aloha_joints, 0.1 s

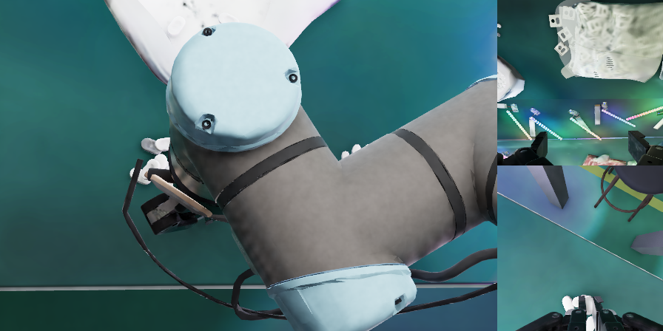R joints 121 -86 134 -138 -90 2, 266 7 33, -1 -1 -100, -47 88 0, 11. L joints 72 -126 112 -102 -82 -17, 371 362 418, 47 0 -88, -1 100 0, 87. Camera 96 41 790, 27 -8 -96, 0 -100 9
[1.256, -2.208, 1.955, -1.784, -1.429, -0.290, 1.00, 2.104, -1.507, 2.343, -2.400, -1.575, 0.043, 0.13]

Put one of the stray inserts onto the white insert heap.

[1.256, -2.208, 1.955, -1.784, -1.429, -0.290, 1.00, 2.114, -1.492, 2.337, -2.413, -1.568, -0.002, 0.00]
